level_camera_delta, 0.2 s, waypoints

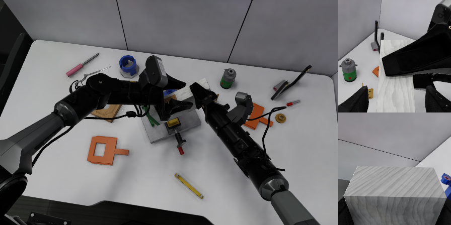R 82 616 307, -47 23 85, 37 93 -5, 70. L 38 601 298, 90 41 16, 23 -15 -96, 59. Camera 870, 0 92 38, 100 0 0

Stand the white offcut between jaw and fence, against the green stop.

R501501500500500500458 L500500500501500501441
